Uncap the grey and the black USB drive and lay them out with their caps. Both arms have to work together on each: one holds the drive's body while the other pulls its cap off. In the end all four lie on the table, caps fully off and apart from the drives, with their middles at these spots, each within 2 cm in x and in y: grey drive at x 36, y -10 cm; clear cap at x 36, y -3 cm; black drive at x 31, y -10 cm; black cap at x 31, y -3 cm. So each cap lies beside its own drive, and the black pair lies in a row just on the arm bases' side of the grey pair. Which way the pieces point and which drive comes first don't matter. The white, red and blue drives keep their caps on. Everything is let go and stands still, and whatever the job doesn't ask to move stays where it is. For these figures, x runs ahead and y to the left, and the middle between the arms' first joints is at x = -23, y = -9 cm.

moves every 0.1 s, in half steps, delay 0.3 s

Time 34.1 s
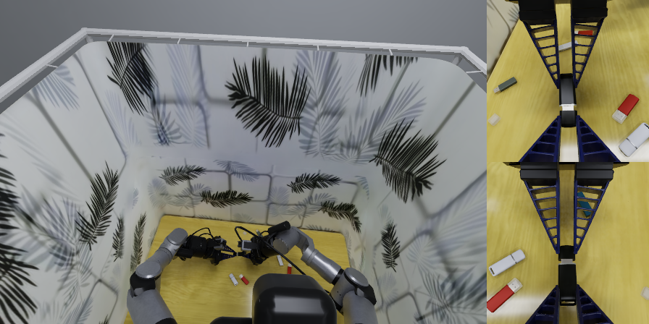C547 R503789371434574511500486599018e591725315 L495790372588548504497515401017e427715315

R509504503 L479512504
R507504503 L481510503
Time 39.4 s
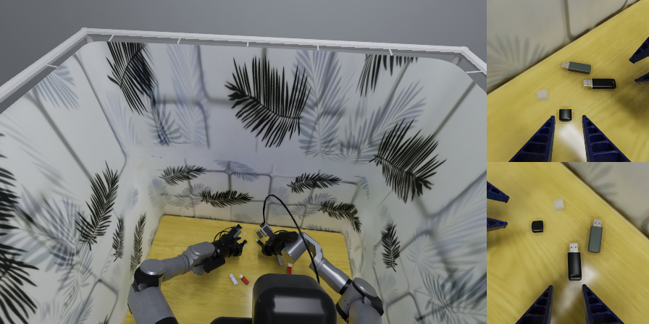C547 R530798388458580544573501568031e597730309 L505796393559557557570500429030e428713316

hold
hold
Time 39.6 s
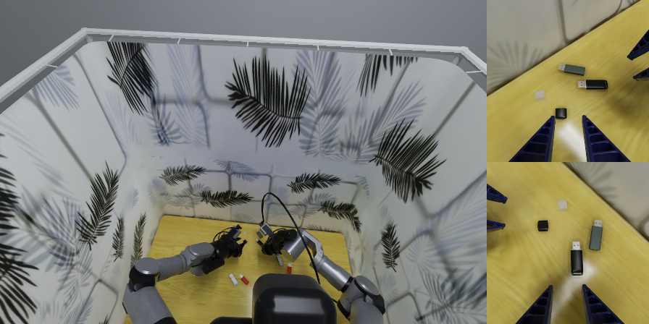C547 R529795387459581543573500568031e598728310 L505793391559557557569500428030e425710316

hold
hold
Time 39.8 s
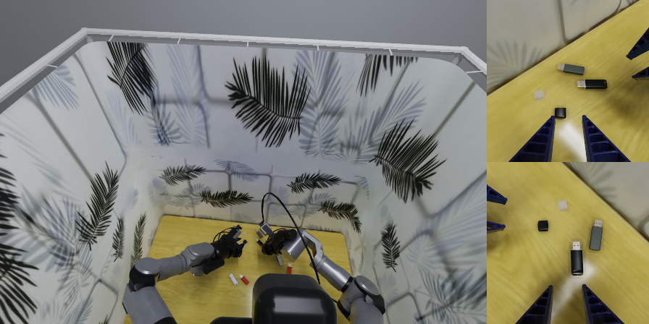C547 R529795387459581543573500568031e598728310 L505793390559557557569499428030e425710316

hold
hold
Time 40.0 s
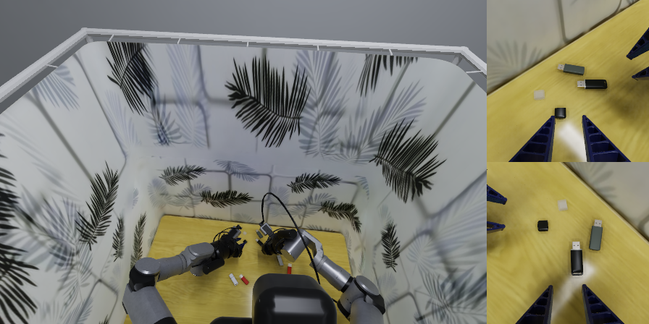C547 R529795387459581543573500568031e598728310 L505793390559557557569499428030e425710316

hold
hold
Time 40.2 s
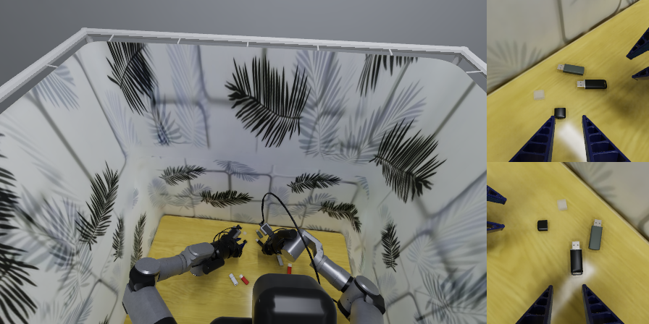C547 R530795387460581543573500568031e598728310 L505793390559557557569499428030e425710316

hold
hold
